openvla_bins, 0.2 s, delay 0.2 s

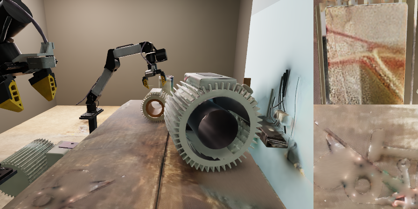R -285 -9 475, 45 88 17, -15 26 -95, 94. L -7 -115 1231, 17 98 -4, -97 18 18, 85. Camera 408, 0 -97 -25

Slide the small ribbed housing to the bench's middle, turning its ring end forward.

128 128 128 128 128 128 255 129 132 128 126 127 131 228
